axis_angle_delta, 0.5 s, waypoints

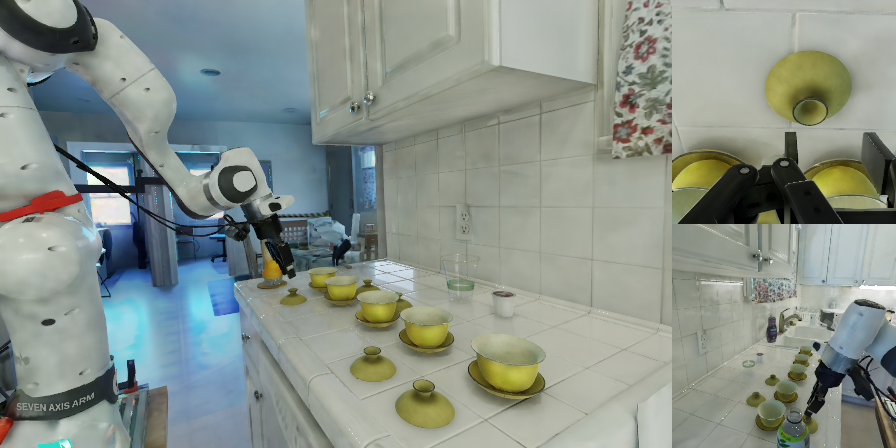R 437 210 78, 33 -2 -94, 1 100 -2, 46. Camera 149 -623 280, 47 88 -9, 88 -47 -5

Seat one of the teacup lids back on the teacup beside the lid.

position: 0.3 -0.9 -1.2; rotation: 0.28 0.21 0.94 3.1; gripper: 4.6
